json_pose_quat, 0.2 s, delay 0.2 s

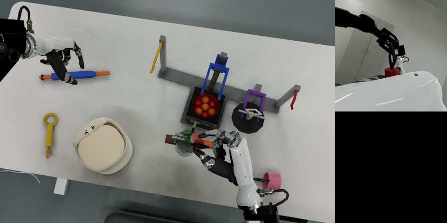R 300 -65 302, 13 94 32, 90 -25 35, 21, tips -42 132 183, -42 174 195, -48 131 147, -67 136 137, -87 143 130. L 444 248 194, -34 -53 -78, 91 1 -41, 50, tips 17 101 196, 16 181 199, 28 130 154, 49 134 149, 71 139 144. Camera 182 -23 967, 25 4 -97, 16 -99 0
{"right": {"position": [0.300, -0.065, 0.302], "rotation": [0.408, -0.358, -0.458, -0.704], "gripper": 0.021, "thumb": [-0.042, 0.132, 0.183], "index": [-0.042, 0.174, 0.195], "middle": [-0.048, 0.131, 0.147], "ring": [-0.067, 0.136, 0.137], "little": [-0.087, 0.143, 0.130]}, "left": {"position": [0.444, 0.248, 0.194], "rotation": [0.049, 0.621, 0.709, -0.331], "gripper": 0.050, "thumb": [0.017, 0.101, 0.196], "index": [0.016, 0.181, 0.199], "middle": [0.028, 0.130, 0.154], "ring": [0.049, 0.134, 0.149], "little": [0.071, 0.139, 0.144]}}

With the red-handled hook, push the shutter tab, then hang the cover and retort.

{"right": {"position": [0.343, -0.088, 0.339], "rotation": [0.377, -0.370, -0.446, -0.723], "gripper": 0.000, "index": [-0.042, 0.175, 0.195]}, "left": {"gripper": 0.056}}
